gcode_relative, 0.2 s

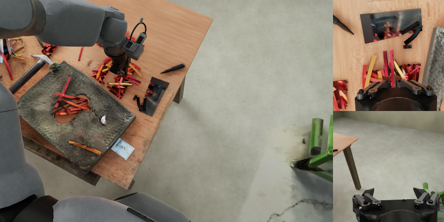R 304 -446 245, 75 30 -58, 39 -92 3, 90. L 492 313 39, -1 0 -100, -100 3 1, 9. Camera 129 -37 962, 31 16 -94, 44 -90 0

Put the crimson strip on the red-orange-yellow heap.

T2 G91 G1 X-1.0 Y-0.1 Z-0.4 A0.0 B0.0 C0.0 S24.0
